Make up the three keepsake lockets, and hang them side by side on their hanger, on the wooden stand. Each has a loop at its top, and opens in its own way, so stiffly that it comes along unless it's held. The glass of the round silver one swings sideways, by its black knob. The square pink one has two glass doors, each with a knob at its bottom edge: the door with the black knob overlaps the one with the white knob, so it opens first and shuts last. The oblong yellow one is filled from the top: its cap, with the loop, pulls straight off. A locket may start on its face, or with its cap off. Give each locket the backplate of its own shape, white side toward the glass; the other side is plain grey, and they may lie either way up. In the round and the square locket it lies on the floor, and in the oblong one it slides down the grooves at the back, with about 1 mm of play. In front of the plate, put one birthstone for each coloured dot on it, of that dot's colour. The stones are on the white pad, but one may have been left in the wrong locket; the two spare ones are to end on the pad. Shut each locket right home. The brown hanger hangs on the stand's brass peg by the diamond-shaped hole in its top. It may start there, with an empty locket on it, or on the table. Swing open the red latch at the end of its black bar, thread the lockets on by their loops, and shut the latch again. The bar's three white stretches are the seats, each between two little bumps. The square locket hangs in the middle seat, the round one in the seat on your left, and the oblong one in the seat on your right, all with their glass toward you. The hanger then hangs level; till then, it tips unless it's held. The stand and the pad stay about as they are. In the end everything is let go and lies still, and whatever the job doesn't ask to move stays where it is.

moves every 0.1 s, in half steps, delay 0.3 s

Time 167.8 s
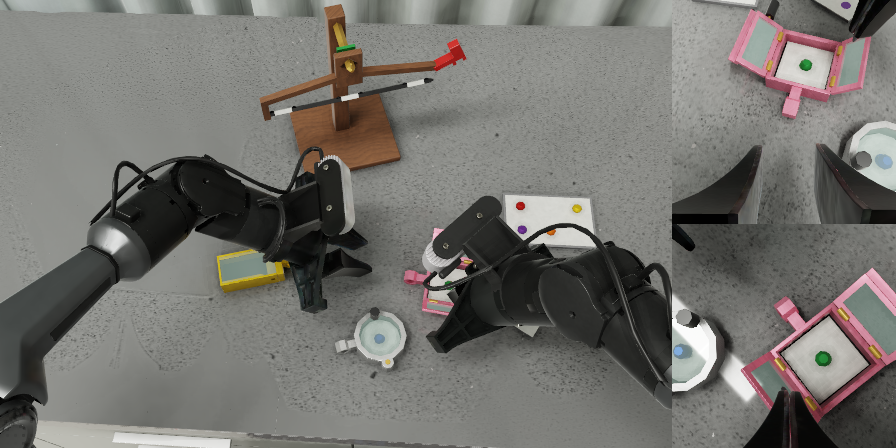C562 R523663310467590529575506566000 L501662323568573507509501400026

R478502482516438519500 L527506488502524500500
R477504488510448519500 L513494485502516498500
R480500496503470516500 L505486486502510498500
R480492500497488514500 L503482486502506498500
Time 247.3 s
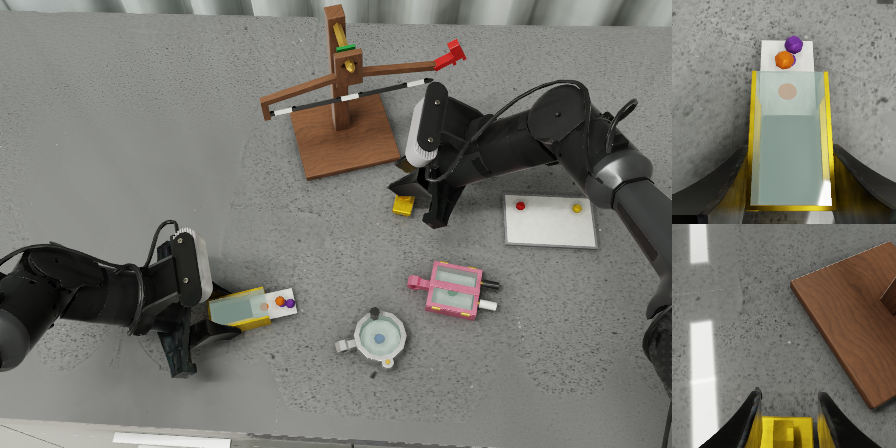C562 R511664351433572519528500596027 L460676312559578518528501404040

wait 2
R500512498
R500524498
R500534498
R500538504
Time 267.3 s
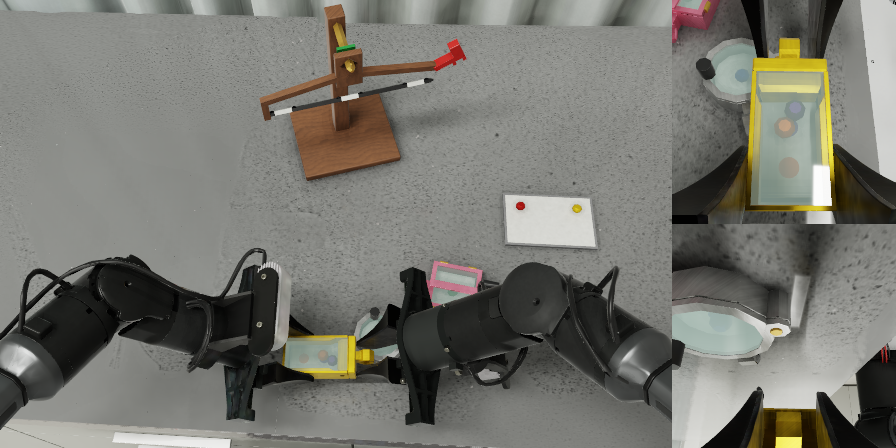C562 R496663299430572503495500400026 L483664295567574501502500400040

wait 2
R512500501
R526500500
R532498497
R534498495
R538488495
R544478496
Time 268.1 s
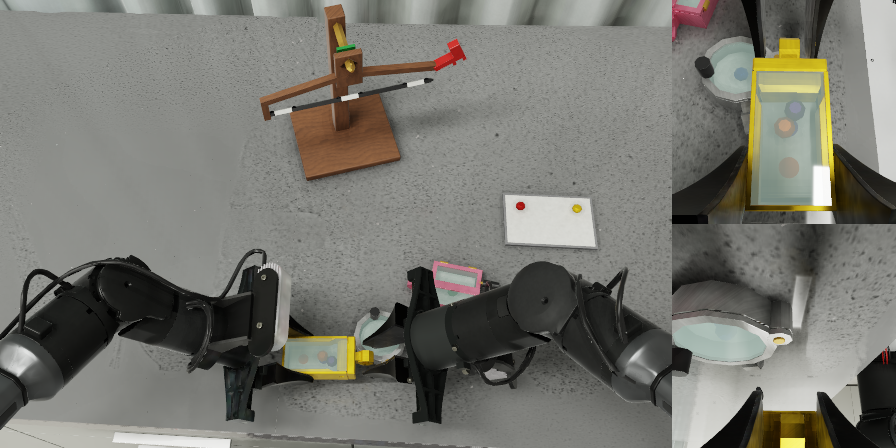C562 R499663299430572503494499400026 L483664295567574501502500400040

R544472496517484493500 L514494501500494502490
R540474497537472485500 L530486501500490502490
R546472500554464477500 L558482503500486502490
R555470505562462473500 L581478505500484502490
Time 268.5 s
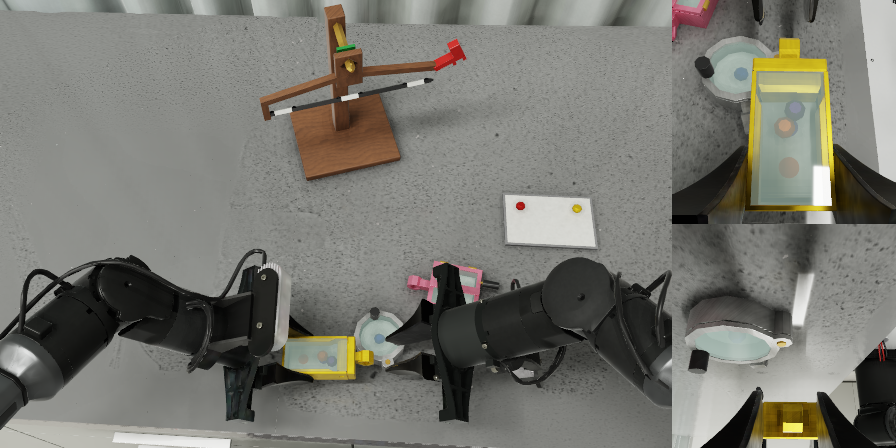C562 R505661299430571504494500400026 L483664295567574502502500400040

R569470508566462468500 L595484508500482502490
R577470510567464464500 L601494511500480502490
R589472512567468460500 L603500513502480502490
R597478512565472456500 L606502515504480500490
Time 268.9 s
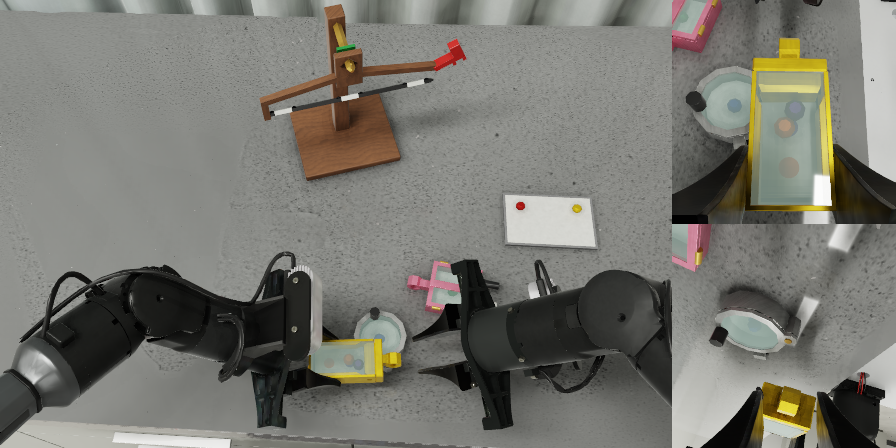C562 R512655297436576512514527405026 L492662293565576503506499400040

R606482515562476451500 L606502517506480499490
R610484517562480445500 L606502519510482497490
R614486520557480437500 L598502520512482495490
R616488522553482433500 L590498522512482495490
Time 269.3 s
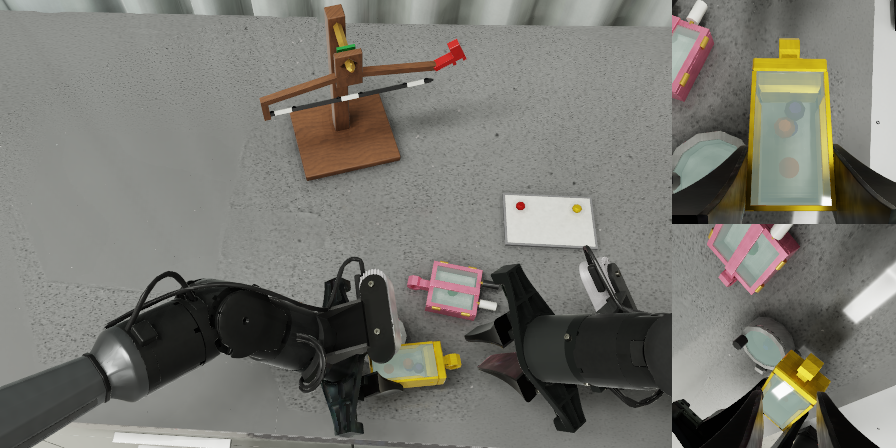C562 R526650296447580529538553424026 L508665292561579506514496401040

R614492524544478428500 L576494524513484493490
R610494525538476425500 L566488522513486491490
R598500524527470421500 L554488524515490489490
R588504525521468422500 L546486524515490487490
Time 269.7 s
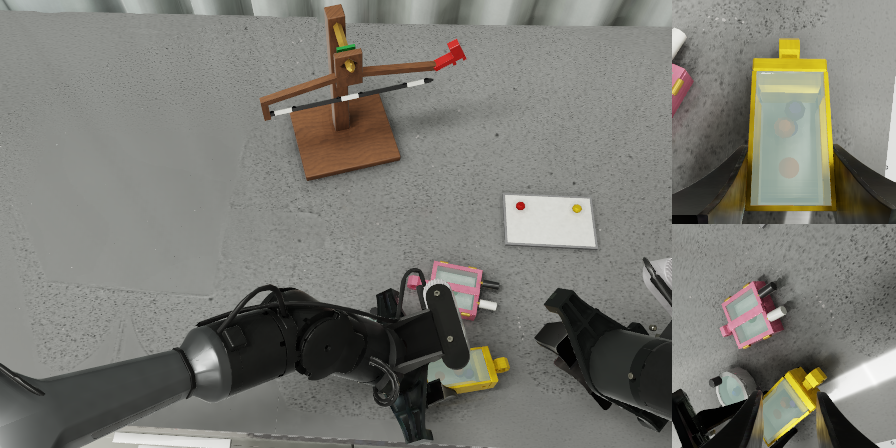C562 R543648295466582547563556446026 L522671291557582509521495402040

R566506526514470433500 L538484525517492487490
R550504526509472445500 L530490522517494487490
R532500527509482463500 L524496520515498489490
R520496526508488477500 L518502519513500491490
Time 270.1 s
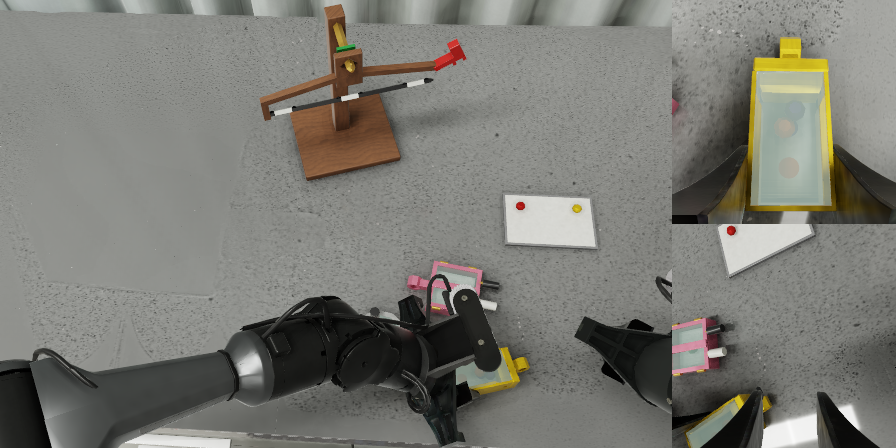C562 R557650294488584553587534465026 L528674292555582512527496404040

R514494527509496485500 L511500515511500493490
R512492527509496487500 L507498513512500495490
R512492527509498489500 L505498514512500497490
R512492527509498489500 L505498514512500497490
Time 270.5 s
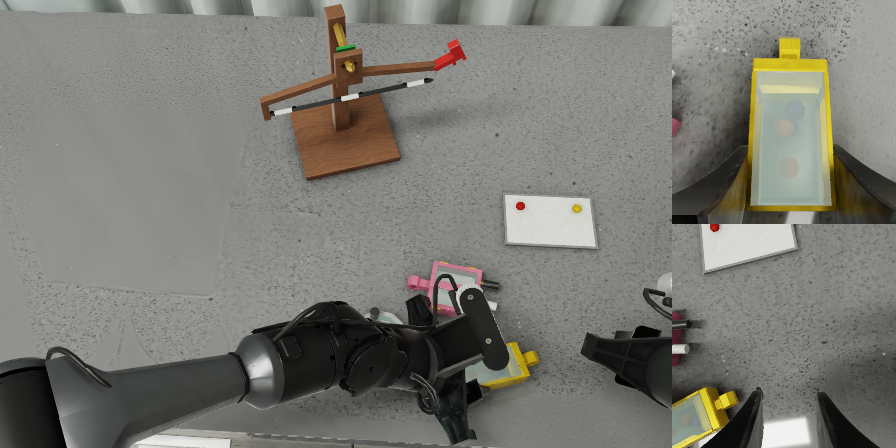C562 R561651294495585552594521474026 L530675293558580514528496404040

R508492525509498491500 L505498514512500497490
R506492520507498493500 L505498514510500497490
R503496514 L503496512508498497490
R501500508 L501496508506498498490
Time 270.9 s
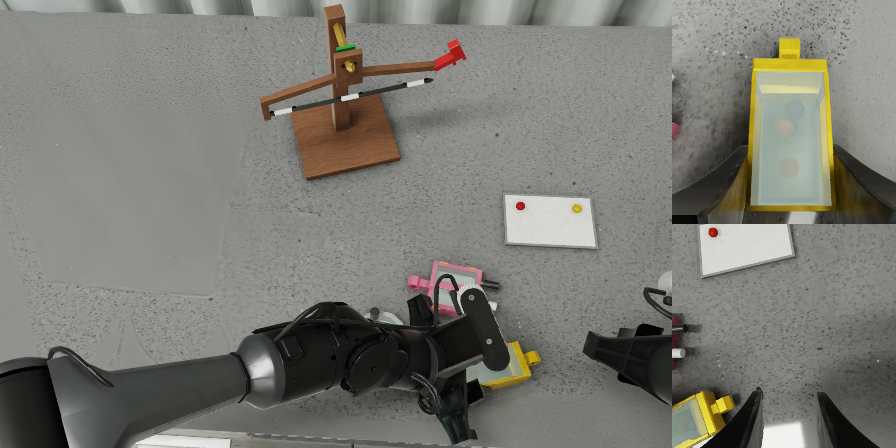C562 R562651295497584554595519475026 L531675293558580515528497404040

R500500504 L501496506
L500496504
L500496502
L500496502
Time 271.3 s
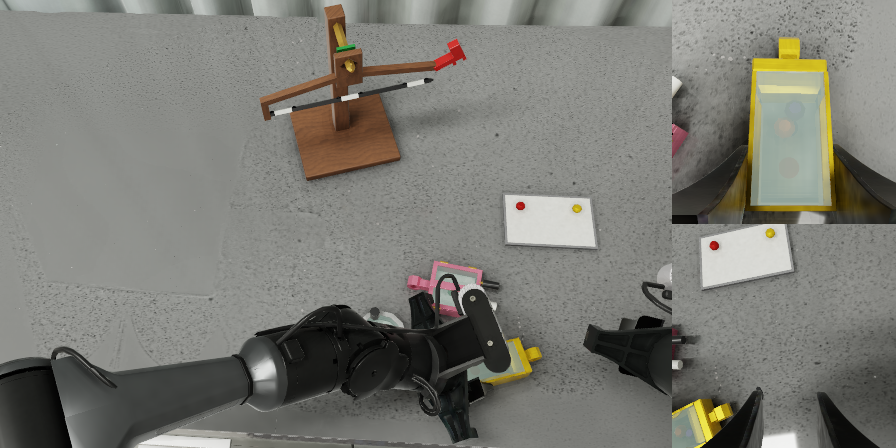C562 R563650297499583556596517476026 L531675294559579517528500404040

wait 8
L500498500500500500514
L500498500500500500510
L500498500500500500508
L502494500
L502494500
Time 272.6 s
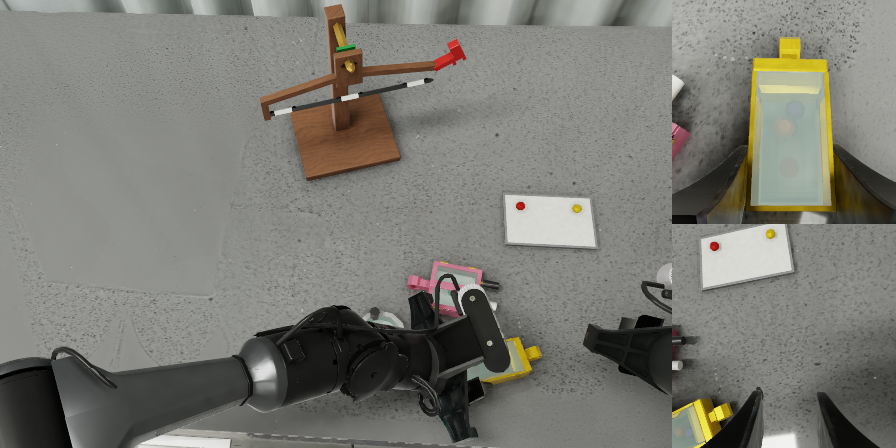C562 R563650297499583556596517476026 L531676294559579518528501404045

L502494500
L502494500
L502494500
L500470500
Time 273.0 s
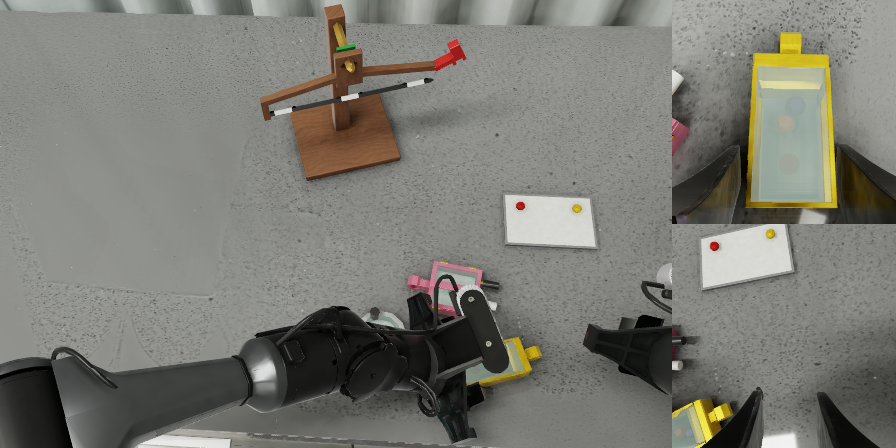C562 R563650297499583556596517476026 L531676294558579518528501404050

L498444500500498498500
L478428504502488496500
L460426507504478496500
R486494503496490498540 L421434511504466496500
R474490504492480495540 L388442509502460498500
R444494505485466489533 L364454511502458498500
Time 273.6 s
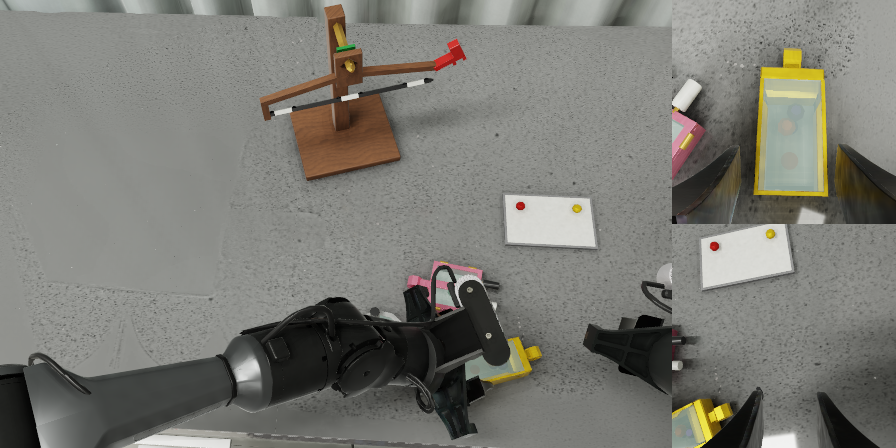C562 R563650297499583556596517476026 L529668295558579520532501405050

R422502505479456488514 L357460516504458498500
R406512506477454486505 L351470521504456500500
R402516506479456484500 L347480523504456500500
R400522506481458484500 L353494522504456502500
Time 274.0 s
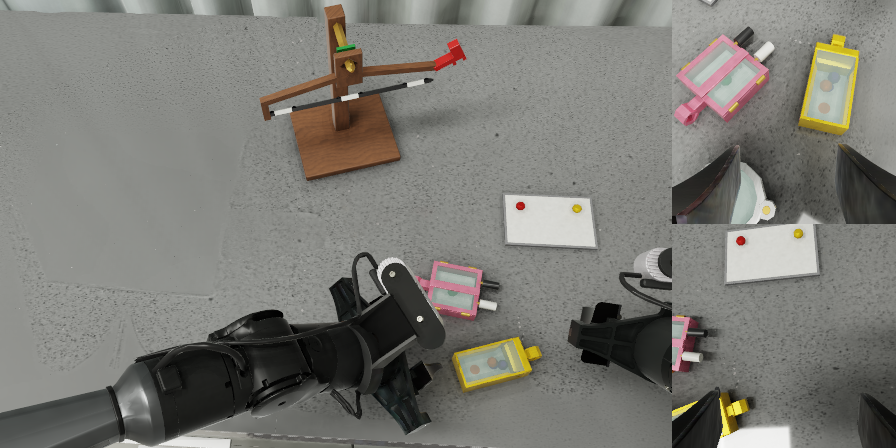C562 R556649299494585553598514488071 L511657297554577534552501414050

R402528506481462486500 L359506522504456502500
R406530506483464485500 L389522519502460504500
R406530506485464485500 L417532517502464506500
R406532504485462487500 L455530514501476506500
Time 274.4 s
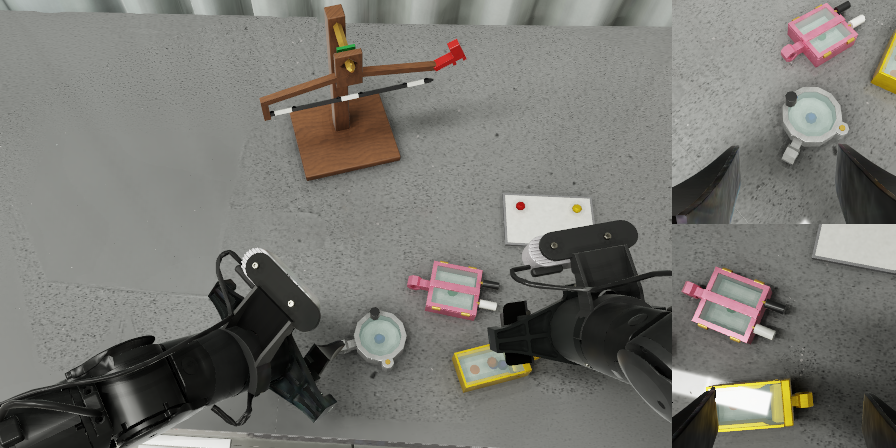C562 R539652301488591540599507514074 L486650300546574549572501431050

R408532504485460487500 L481522512501488508500
R410534504485458487500 L499518508501498508500
R412534501483458489500 L502518506501502510500
R424534498483458489500 L504518506501504510500
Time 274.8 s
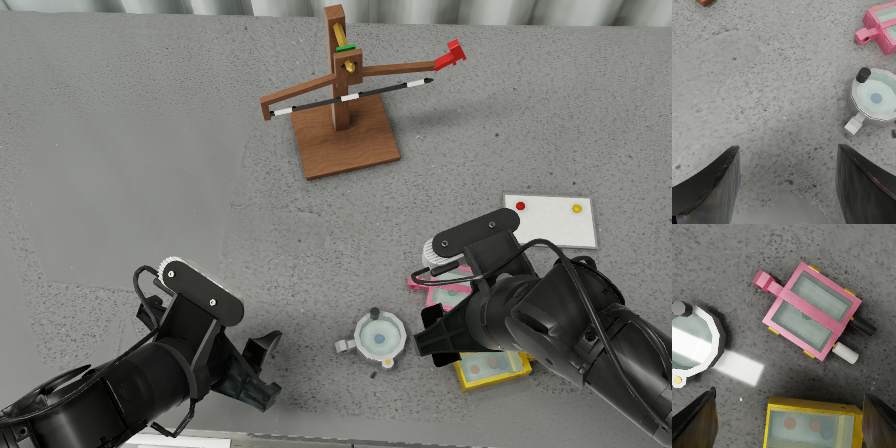C562 R522658303488595528594502533074 L473652303537573557585499447050

R437530493483460489500 L504518506501504510500
R459522487485466491500 L504518506501504510500
R477512484487470491500 L504514504501504508500
R496498480492482495500 L504508502
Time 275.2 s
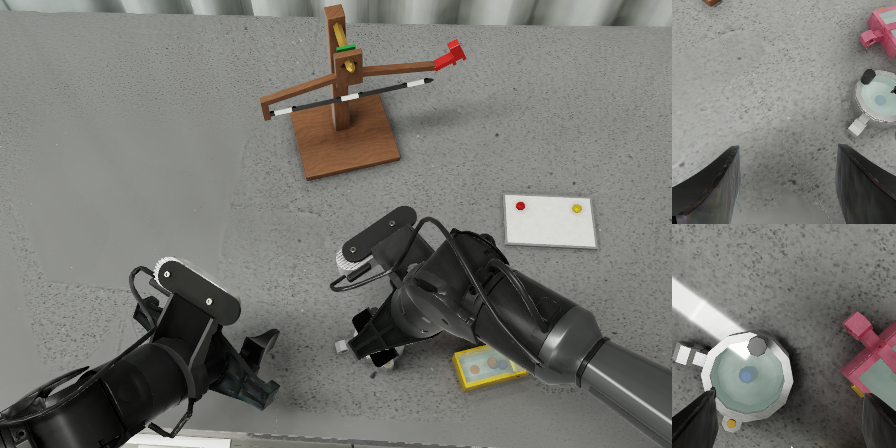C562 R509665306489598518586500551074 L472652303536573558585499448050

R508486479494490497500 L504502502
R512478479496496498500
R514476479
R514476477
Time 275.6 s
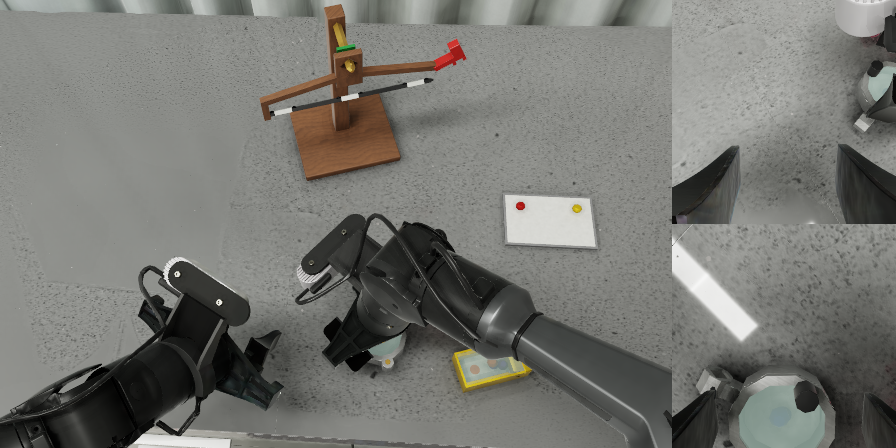C562 R501672307491599511576500565074 L473654303534574558585502447050

R516476477
R512478481
R509482487
R505492492
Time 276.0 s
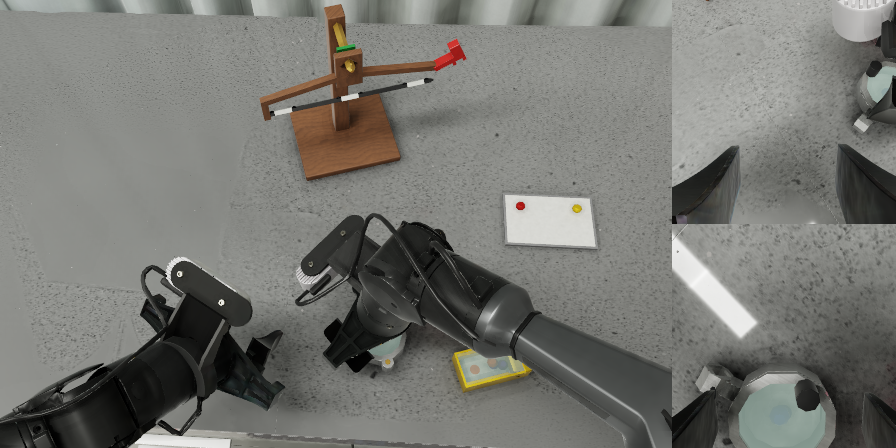C562 R502671307492599510575500566074 L473654303534574558584503446050

R504500496
hold
hold
hold
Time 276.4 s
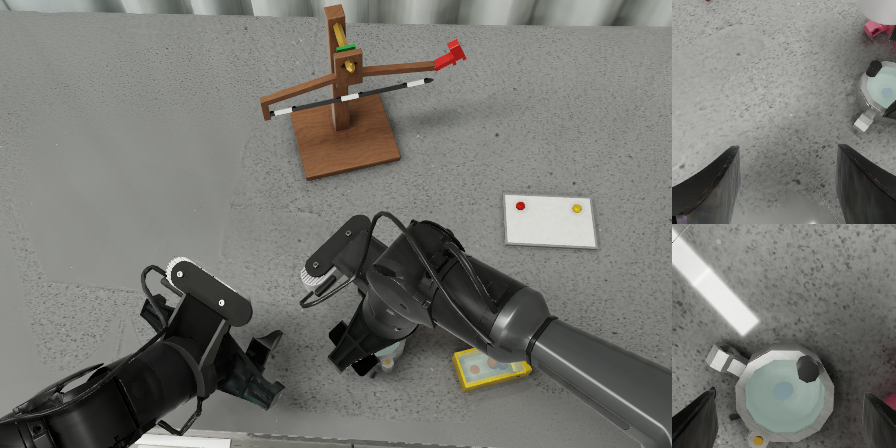C562 R503668305491599509575500566074 L473654303534574558584503446050

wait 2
R498520496
R495538492500496502500
R494548497
R490548501
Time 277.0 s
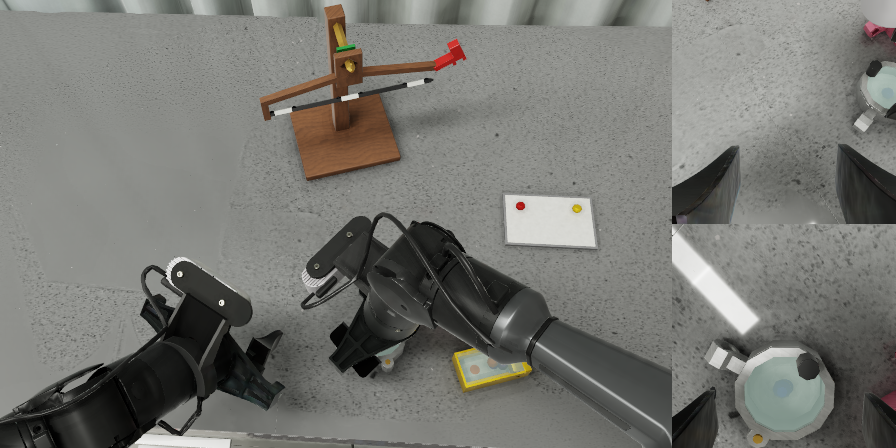C562 R503669305492599509575500566074 L473654303534574558584503446050

R490532505
R493520507
R493512507
R494508504
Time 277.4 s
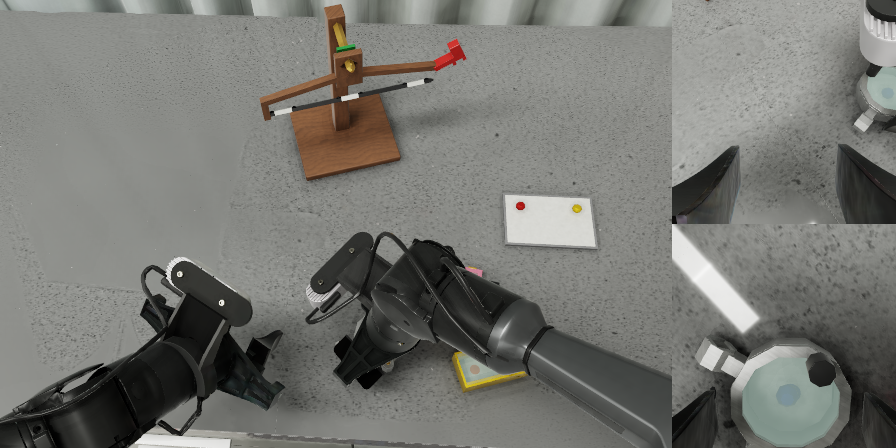C562 R504675303491599509574501567074 L473654303534574558584503446050

R494508504
R494508504
R494508504
R496504502
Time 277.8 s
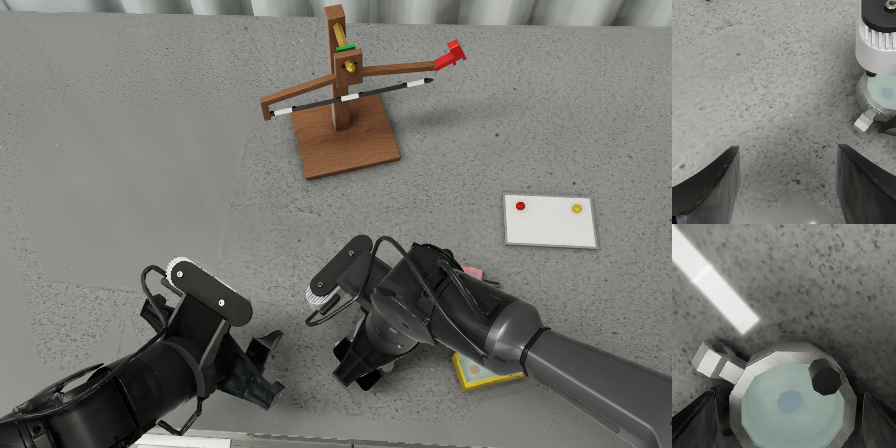C562 R503676303491599509574501567074 L473654303534574558584503446050

hold
hold
hold
R500500502500500500460
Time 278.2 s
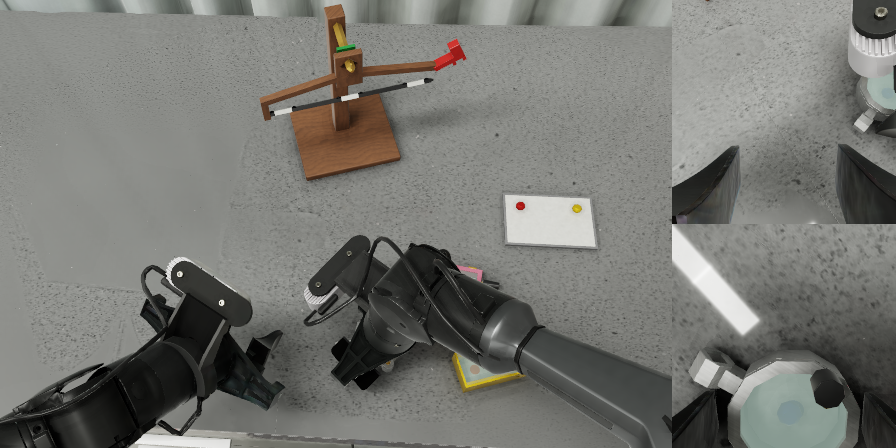C562 R503677304491599509574501567074 L473654303534574558584503446049

R500500502500500500460
R500500500500500500460
R500500500500500500460
R500500500500500500460
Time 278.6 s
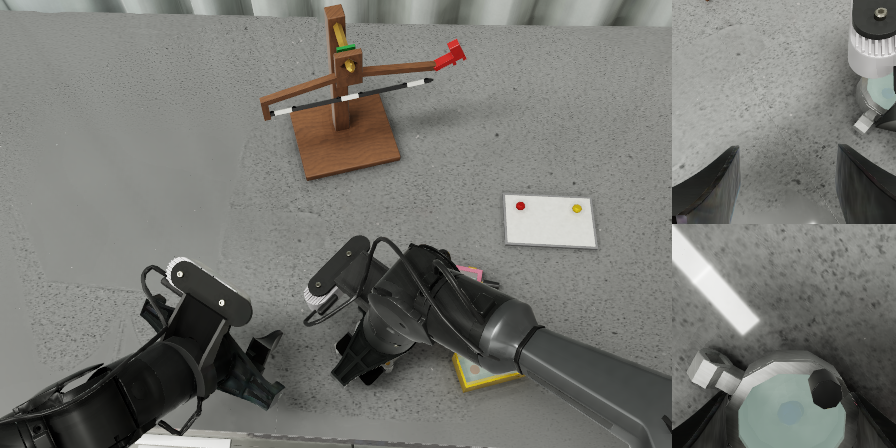C562 R503677304491599509574501567059 L473654303534574558584503446049

R500500500500500500460
hold
hold
hold
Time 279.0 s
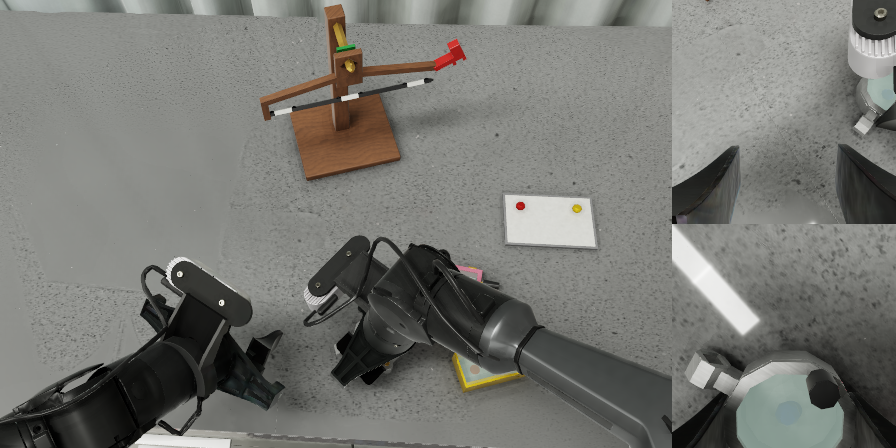C562 R503677304491599509574501567058 L473654303534574558584503446049

hold
R500480500
R500458500
R510442499504504502490
R520434496506508501490
R540434495510516505490
R558436495516520505490
R588440495521524506490 L510476523502490498500
R610444495523528506490 L522450546506482496500
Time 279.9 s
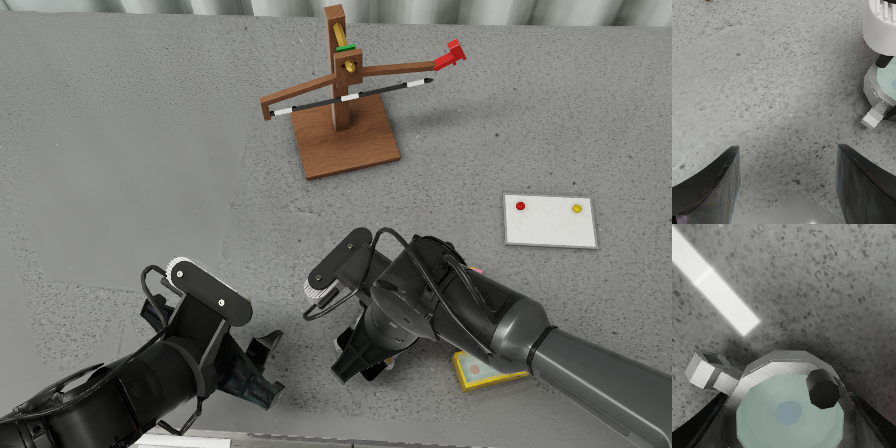C562 R503671303490599510575501566058 L473654303534574558584503446049

R614454496525530506490 L537428583508476495500
R604464499525528506490 L545420607510472495500
R581480503523526506490 L550422622510470495500
R563492507523524506490 L553426628510470495500
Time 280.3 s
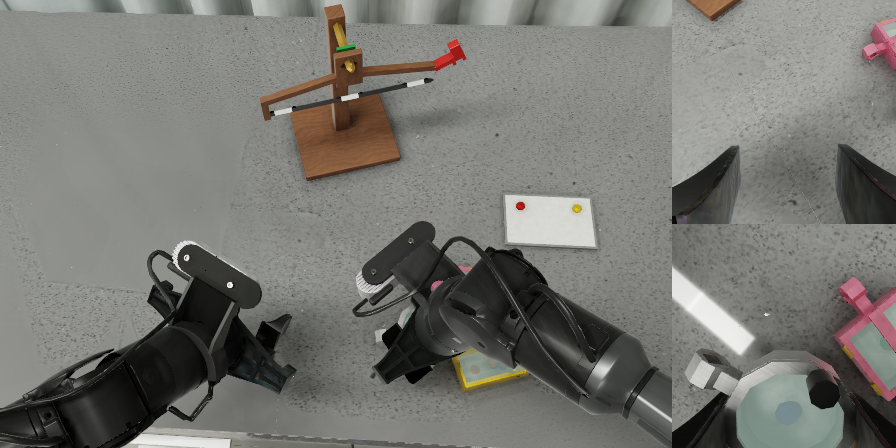C562 R516662301488597520583498556058 L477649308533572560586502450049

R535496511516516505490 L553430632510470495500
R517496515512508501490 L551432632510472495500
R506494518508502499490 L549438628512470495500
R503496516508500499490 L545442625513468493500
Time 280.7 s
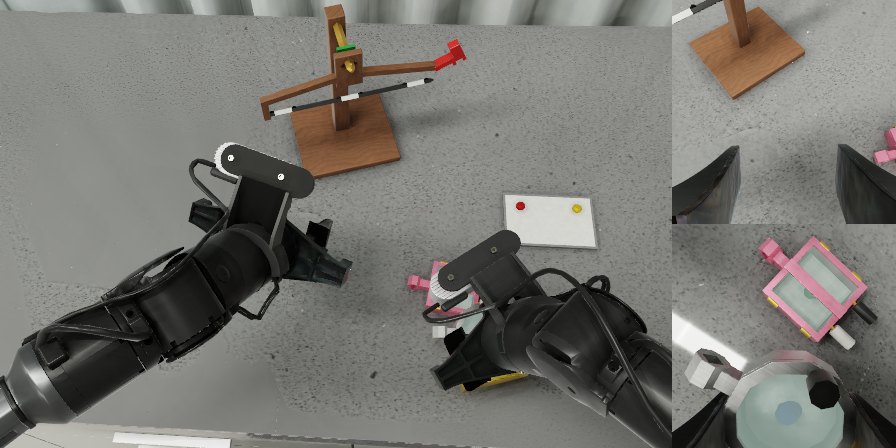C562 R529659299488594531590497544058 L488637329526569568593501463049

R501496516506500499490 L531456600513468493500
R501496516506500499490 L516466575513470493500
R503496512 L495466539512480495500
R501498508 L483460513510488495500
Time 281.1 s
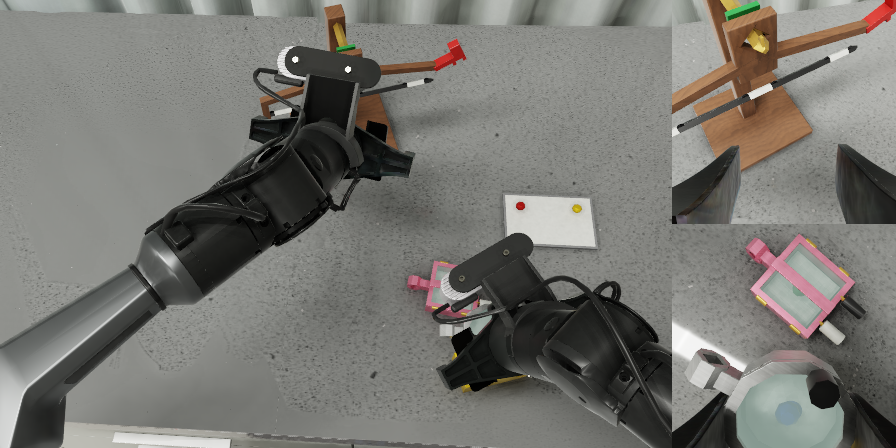C562 R530659299488594533591497542058 L500632352517566573597501477049

R501498506 L476452498510492495500
R498498504 L473448494510494495500
L473450492510494497500
L473450492508494497500
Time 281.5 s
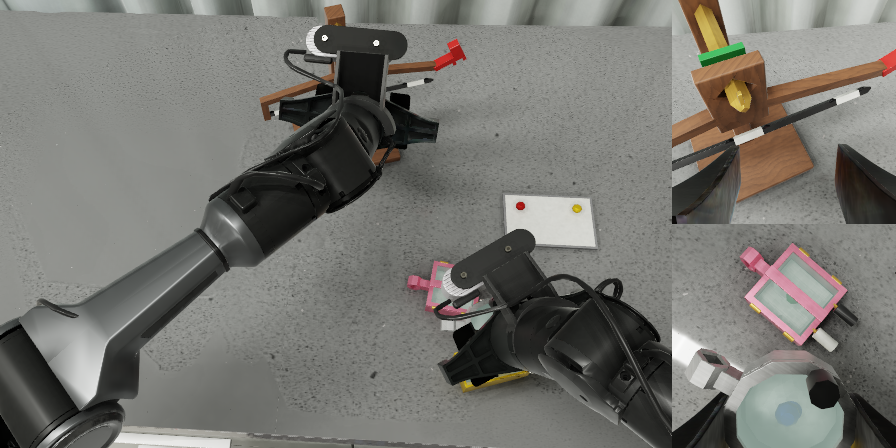C562 R530659301489593535591496542058 L504635360511565575599500485049

L477456492508496497500
L484466495506498498500
L492482497
L498496498
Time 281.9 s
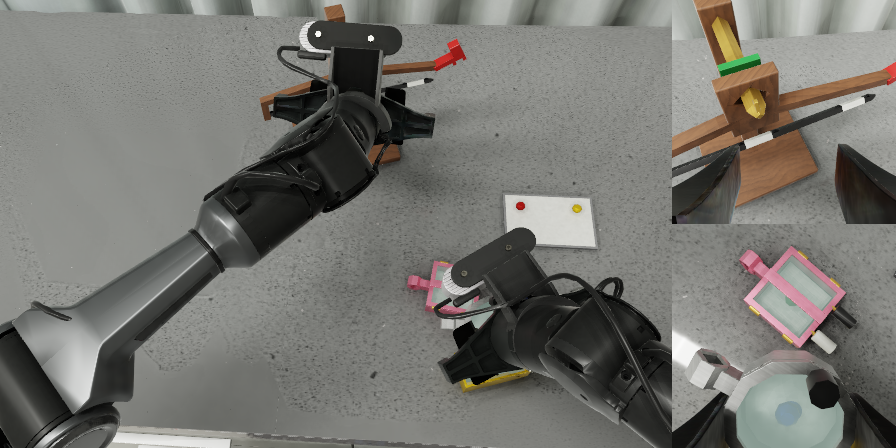C562 R530659301488593535591495542058 L502632360510563577599500487049

hold
hold
hold
hold
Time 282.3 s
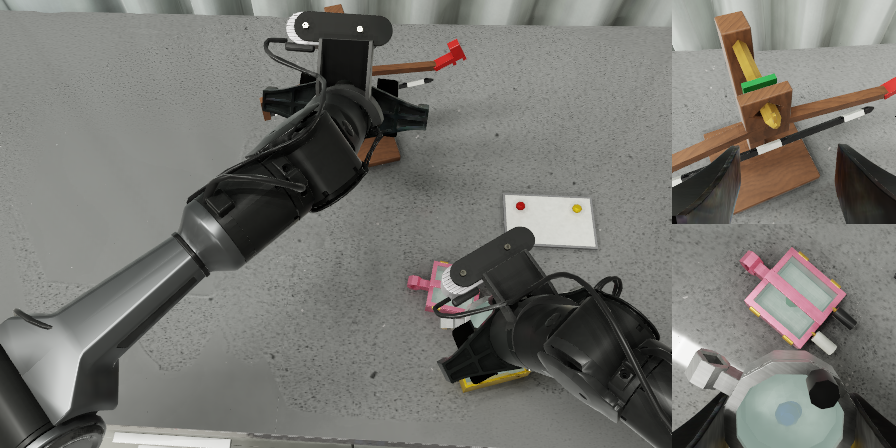C562 R530659301488593535591495542058 L501628360510561578599499488049

hold
L497502516
L495502531
L495502537
L499504534
L503506532
L505504532
L506504522
L509502511
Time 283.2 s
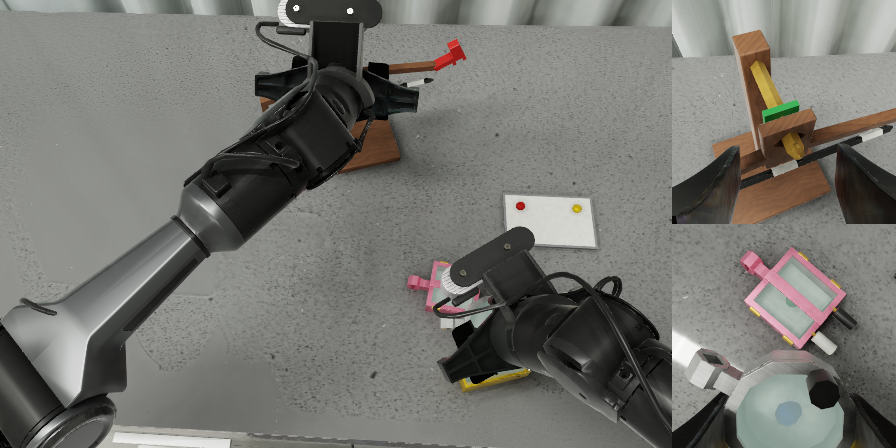C562 R530659301488593535591495542058 L499627365508561578599500490049

L510502505
L512500503
L512500501
L512500503
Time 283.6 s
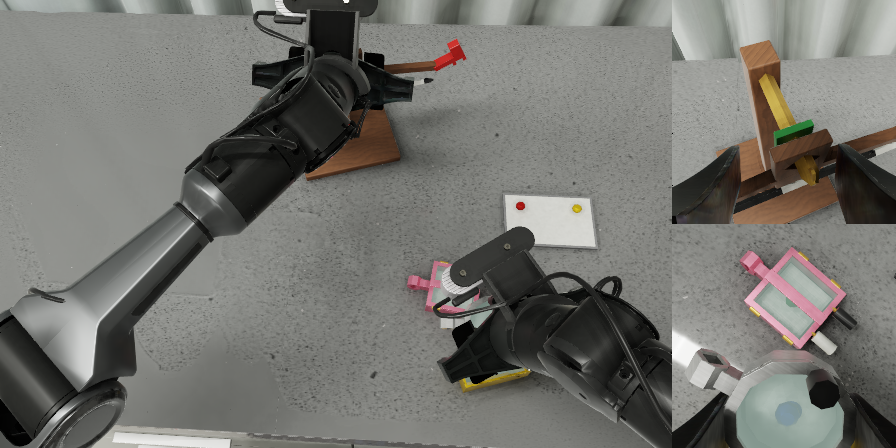C562 R530659301488593535591495542058 L498628368508562578599500490049

L510500501
L506500501
hold
hold
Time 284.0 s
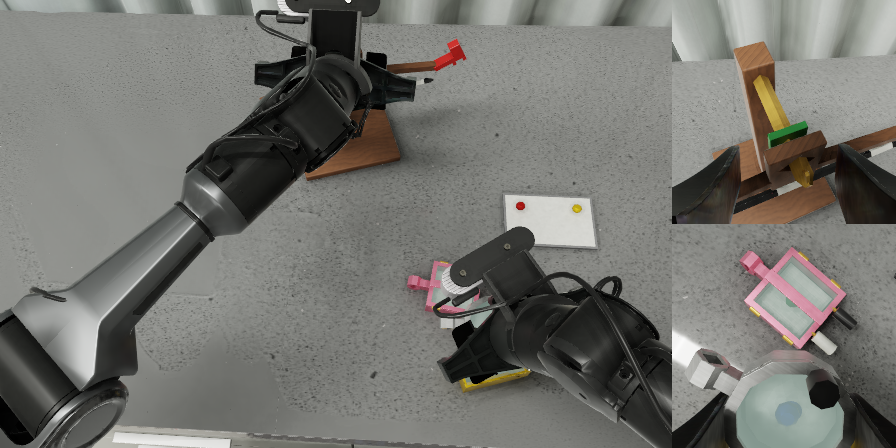C562 R530659301488593535591495542058 L499628368509562578599500489049

hold
L500498500500500500460
L500500500500500500460
L500500500500500500465
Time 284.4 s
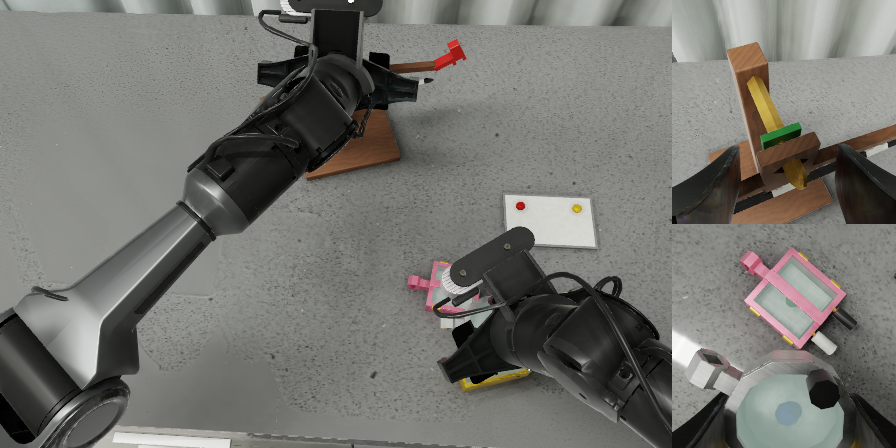C562 R530659301488593535591495542058 L499628368510562578599499488049

L500502500500500500472
L500500498500500500472
L500500498500500500472
hold
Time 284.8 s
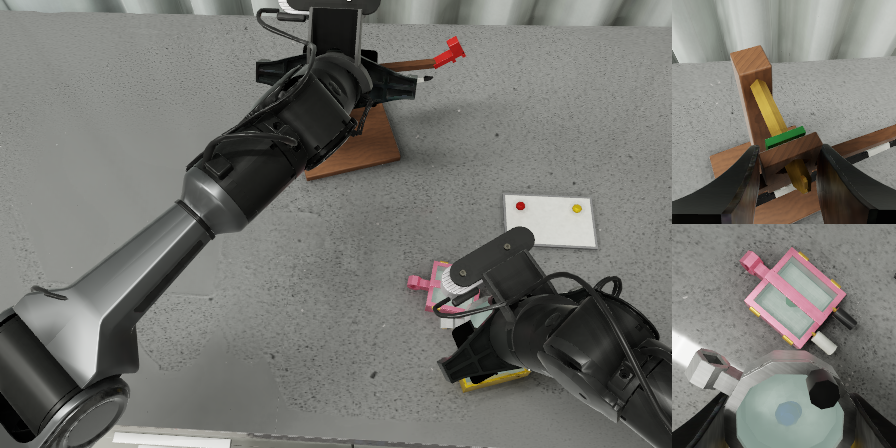C562 R530659301488593535591495542058 L499628369510562578599499488029

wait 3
L500496498
L500492498
L500490498
L498486496502498502490
L498488496
L498490496
L500490498
L500490498
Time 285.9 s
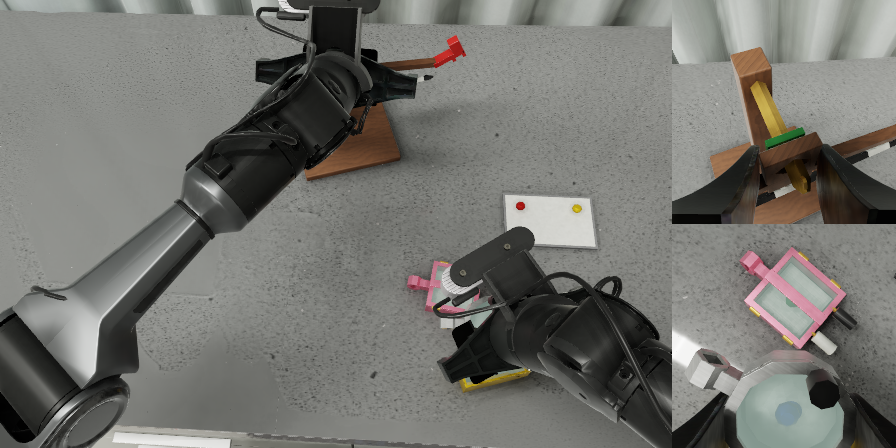C562 R530659301488593535591495542058 L499628368509562578599499488029

L500490498
L498492500
L498496500
hold
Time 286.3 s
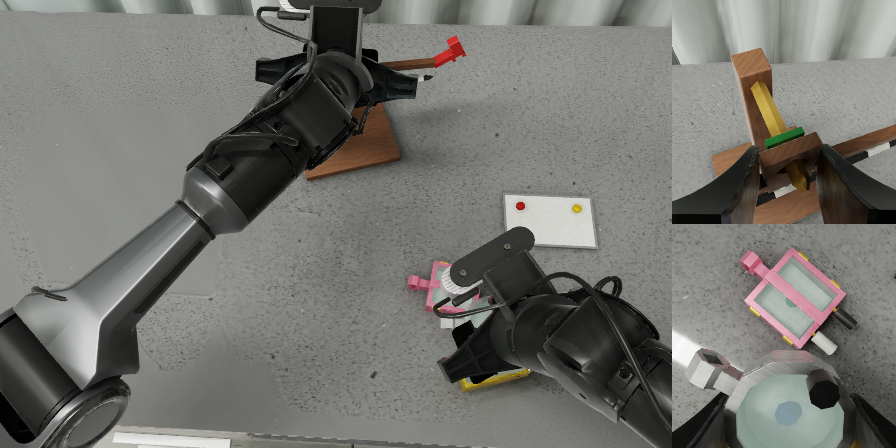C562 R530659301488593535591495542058 L499627368509561578599500489029

hold
L501500494
L503500488
L502500482
L502500480
L501500484
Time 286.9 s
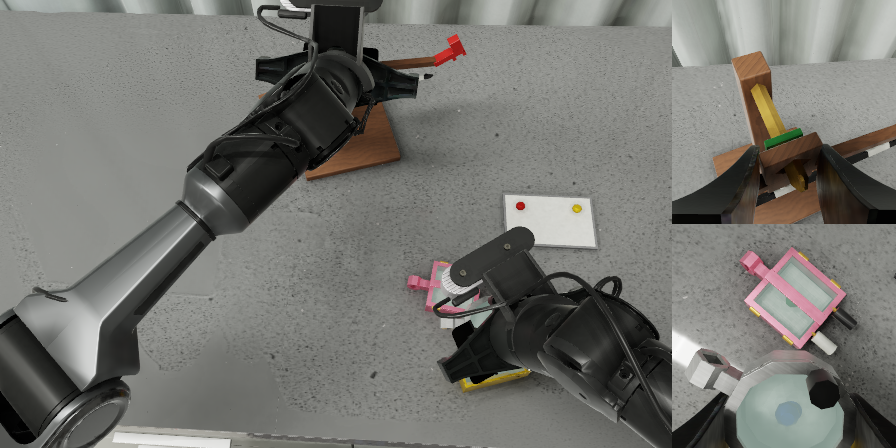C562 R530659301488593535591495542058 L499627368509561579599501489029

L499500490
L499500494
L498500496
L498500496
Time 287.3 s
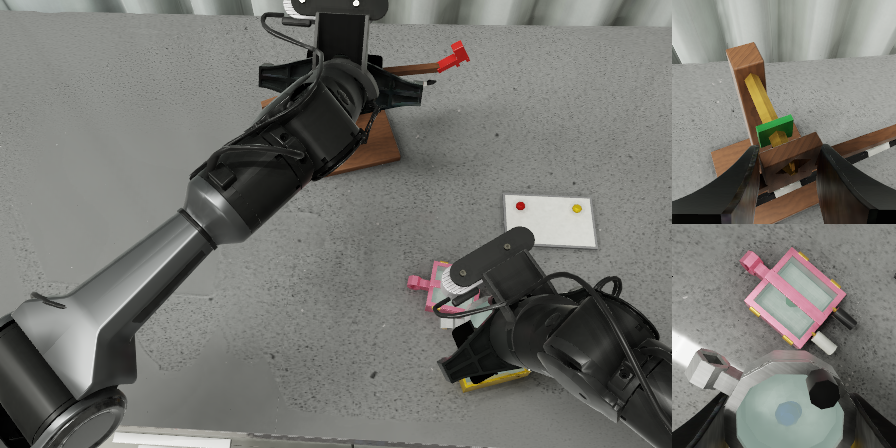C562 R530659301488593535591495542058 L500627366508561579599501489029

hold
hold
hold
hold
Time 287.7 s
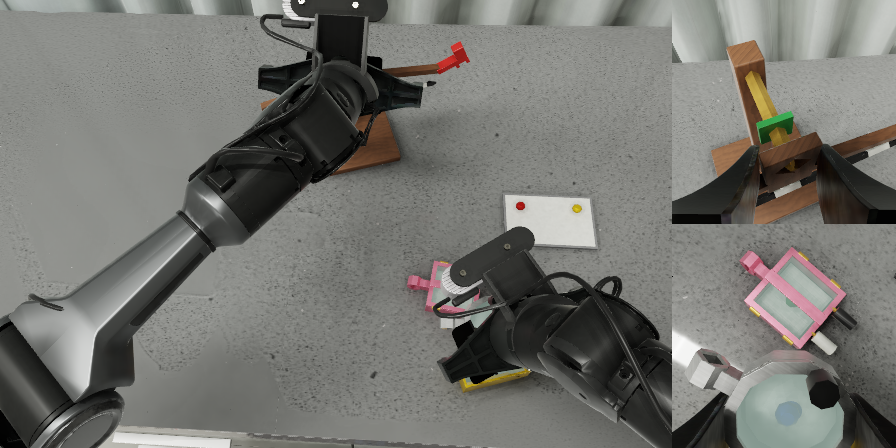C562 R530659301488593535591495542058 L499627365508561579599501489029

hold
R497494508505510516490 L501498494
R495486516511518533490 L503500490
R489478533519528553490 L504500482
R485472541524534564490 L506500479
R479468558526538570490 L506500475
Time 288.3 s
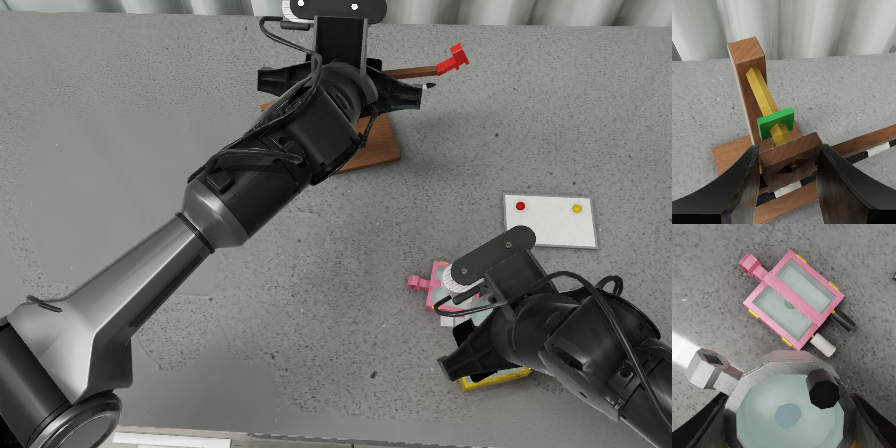C562 R530659301488593536591496541058 L499627365508561579599501489029

R476464570528540572490 L506502473
R473462589532544572490 L489488461498502500490
R471460603534546571490 L474476452500502498490
R472464617532548572490 L453456440504504496490
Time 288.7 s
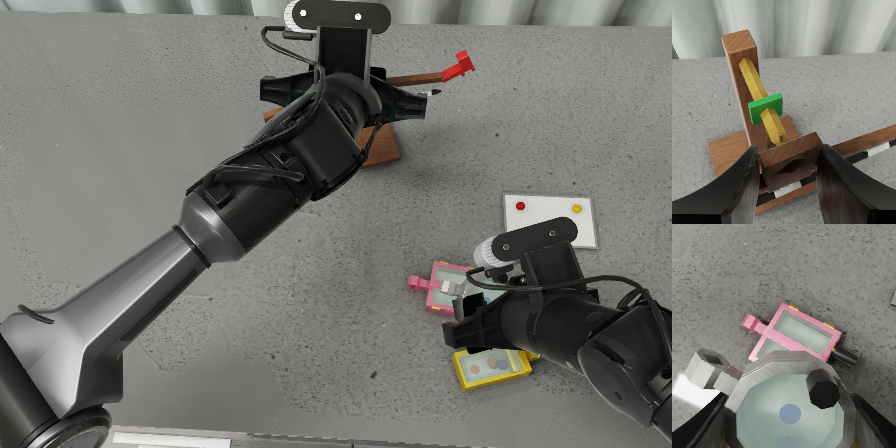C562 R528657309469581549595522524058 L501626361509560579599500488029

R472464623532550574490 L442446433505504492490
R477466628536550571490 L438448437507504491490
R477464628540550571490 L441454443507504491490
R480464616547550562490 L453474462505504494490
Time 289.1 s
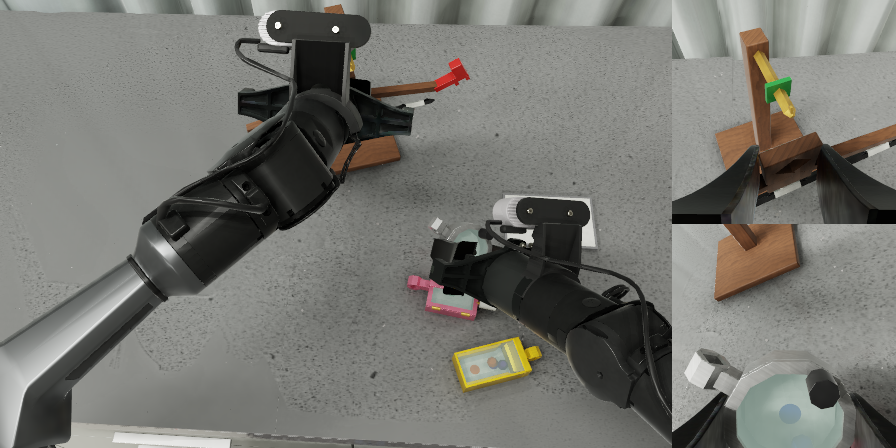C562 R523654322459563566588547509058 L497621354512559580599498487029

R483458608551552558490 L464490477
R492454591554552546490 L478514502498500502490
R496452577553548538490 L486532519497498506490
R498444568546538526490 L504558546491496511490
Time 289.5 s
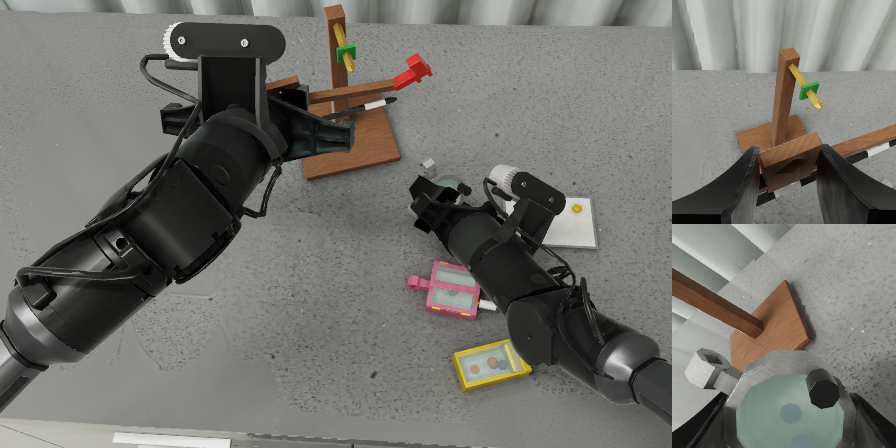C562 R517658345465539585567574494058 L484608342517552583598491485029

R496438567538528519490 L518578567487496515490
R490430553531516513490 L535592579485496517490
R487428539527510508490 L545596584485498517490
R481428516523506506490 L544580573487500513490
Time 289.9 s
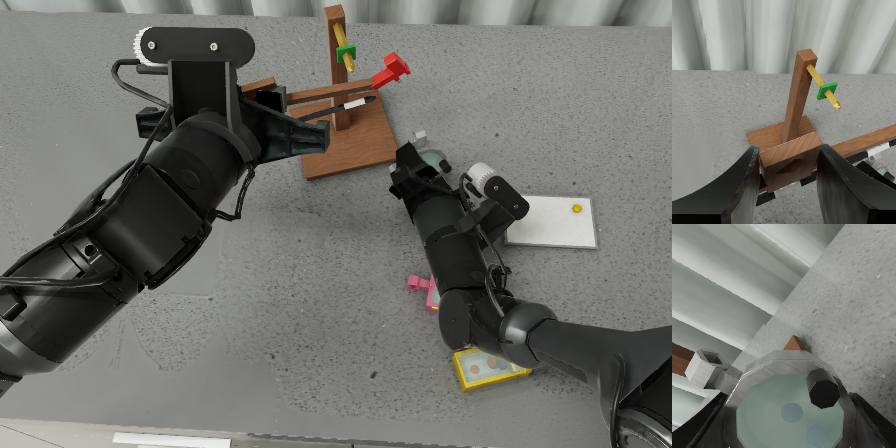C562 R514661359481520596554584493058 L480610344515553584599491488029

R476428502522504504490 L537564561489500509490
R486430495520504504490 L523542540493500507490
R494430495520504504490 L514528525
R504428498520504504490 L509518515
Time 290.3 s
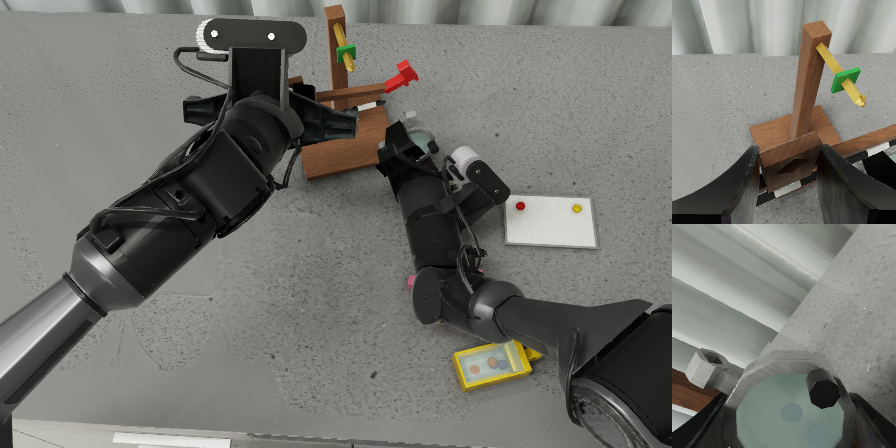C562 R511661366485516598552585494058 L485622355509559580599498490029

R508428499521504506490 L507514513
R508428499523504506490 L507516511
R508428499523504506490 L505514508
R508434499518502504490 L504510504
